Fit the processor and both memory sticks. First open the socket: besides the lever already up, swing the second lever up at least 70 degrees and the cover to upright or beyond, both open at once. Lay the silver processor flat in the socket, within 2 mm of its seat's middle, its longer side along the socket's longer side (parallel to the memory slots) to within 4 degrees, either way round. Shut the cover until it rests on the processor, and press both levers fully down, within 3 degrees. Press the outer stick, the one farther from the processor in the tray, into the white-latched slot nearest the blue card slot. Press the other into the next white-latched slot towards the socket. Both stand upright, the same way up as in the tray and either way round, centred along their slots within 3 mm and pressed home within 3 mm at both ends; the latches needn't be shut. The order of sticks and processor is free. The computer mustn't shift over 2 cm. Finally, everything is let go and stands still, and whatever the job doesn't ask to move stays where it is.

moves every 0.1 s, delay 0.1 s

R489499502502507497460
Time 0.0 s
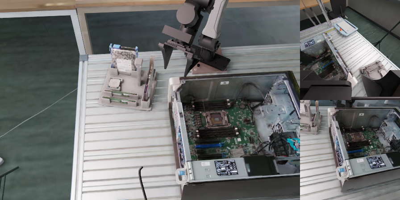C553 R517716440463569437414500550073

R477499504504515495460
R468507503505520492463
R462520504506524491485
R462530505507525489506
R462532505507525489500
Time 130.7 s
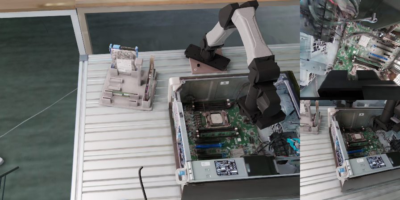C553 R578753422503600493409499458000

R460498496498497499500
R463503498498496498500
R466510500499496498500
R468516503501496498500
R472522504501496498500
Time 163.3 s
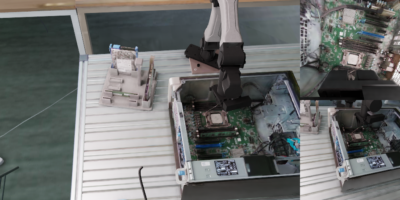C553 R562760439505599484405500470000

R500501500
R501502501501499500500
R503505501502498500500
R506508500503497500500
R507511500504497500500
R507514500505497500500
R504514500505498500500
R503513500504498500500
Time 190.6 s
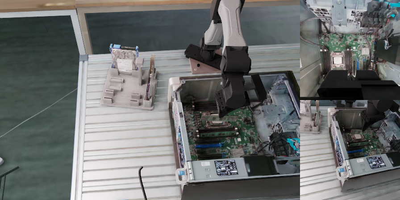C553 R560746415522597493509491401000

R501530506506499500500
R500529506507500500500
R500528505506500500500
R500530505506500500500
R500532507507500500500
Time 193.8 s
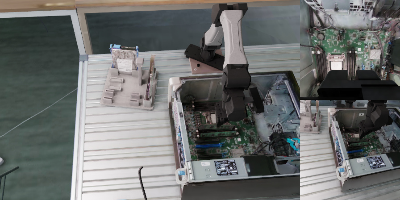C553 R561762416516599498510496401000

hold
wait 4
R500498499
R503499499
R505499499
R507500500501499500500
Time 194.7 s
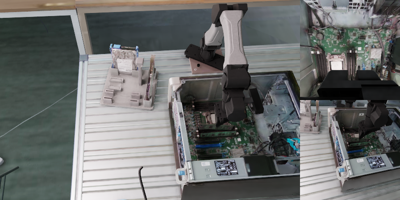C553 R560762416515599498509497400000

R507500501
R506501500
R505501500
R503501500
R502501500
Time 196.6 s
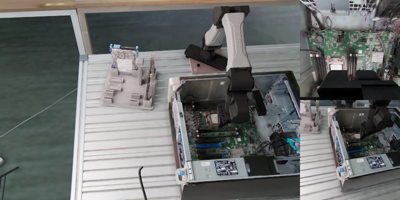C553 R563765416514599500510499401000

hold
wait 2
R500503500501500499500
R500505500
R500506500502500499500
R501505501
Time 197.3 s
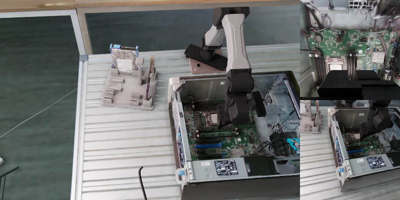C553 R562766416513599501510499400000

R502505500
R502505500
R503505500502500498500
R503505501
R503504500
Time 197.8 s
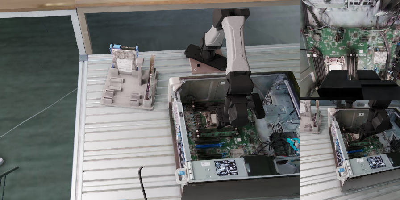C553 R562767416512599502510501400000

R503503500
R503503500
R503503500
R503503500
R503503500
R503503501
R502500500
hold
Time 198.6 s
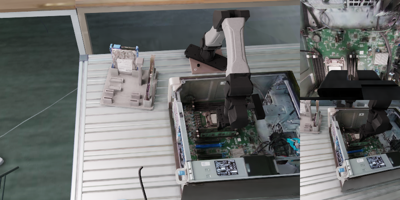C553 R562768416513599503510502400000

hold
R501499500500500500516
R501499500500500500516
R500499500500500500514
R498496498
R497494498
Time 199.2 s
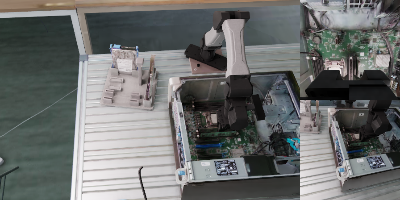C553 R563770417516599504510503401017

R497495498
R497495498
R497495498
R497495498
R498495498
R499495498
R500495498
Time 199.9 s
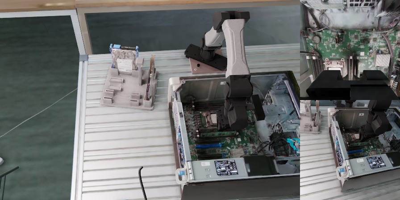C553 R563770417515599504510503401016

R500496498
R501496498
R501496499
R501496499
R500497499
R500498499
hold
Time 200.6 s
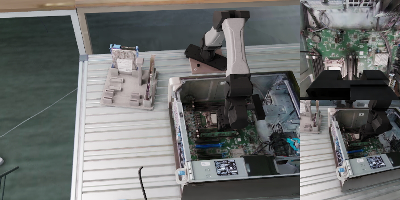C553 R563769416514599503510502400016

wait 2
R499498501
R498495502500500499500
R498491502499500499500
R499488501498500499500
R499486500497500499500
R499486500497500499500
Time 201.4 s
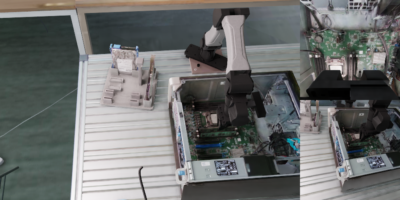C553 R563766416514599501510500400016

R500482503499507500500
R501479506502514501500
R498483506502522501540
R495488506501526501540
R496494508501528501536
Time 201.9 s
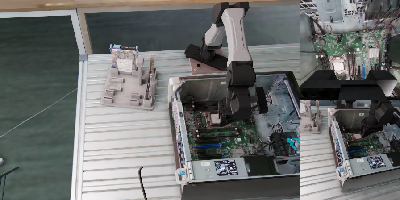C553 R563758417514599498497499400041

R496496508502529500515
R496496509502529500500
R497496509502529500500
R497496509502529500500
R496496508501529500500
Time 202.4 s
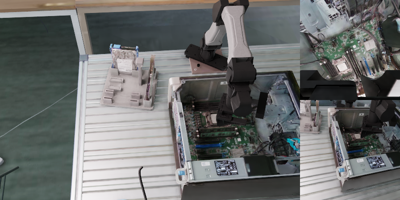C553 R562755420512599496465500406065

R496496508501529500500
R495496508501530500500
R494497508501530500500
R494498508501530500500
R494498508501530500500
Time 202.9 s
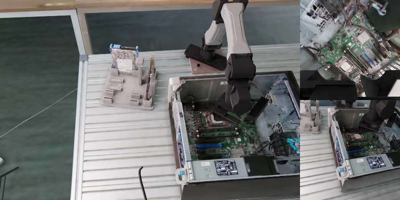C553 R562753422510599493436501423065

R495499508501529499500
R495500509502528499500
R496501510503527499500
R496502509503522500500
R497503508503515500500
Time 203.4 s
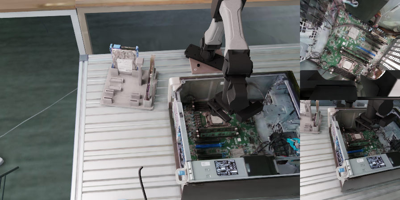C553 R561751424507599490415501447065

R497504507502509500500
R496504506502506500500
R496505506503504500500
R496506506503503500500
R496507506503502500500
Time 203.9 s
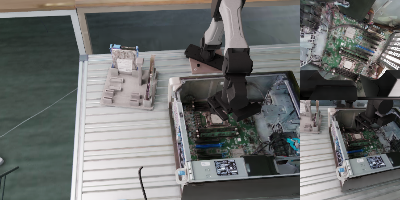C553 R561750425506599489411501455065

R497507505503502500500
R498506505503501500500
R499505503
R500504503
R500503502
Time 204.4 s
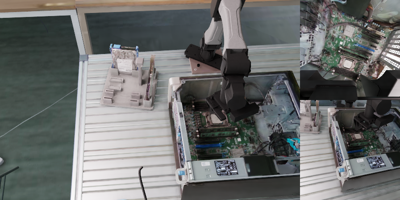C553 R560751426506599490410501457065

R500502501
hold
hold
hold
hold
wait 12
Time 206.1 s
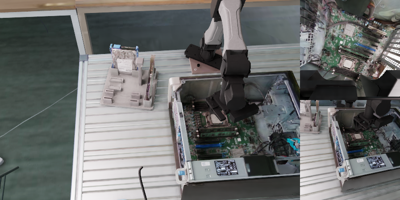C553 R560751426506599492410502457065

hold
hold
hold
hold
hold
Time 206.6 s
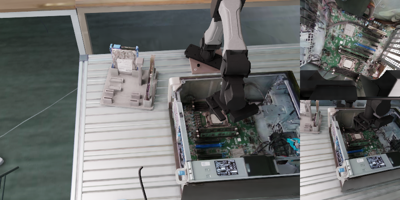C553 R560751426506599492410502457065

done
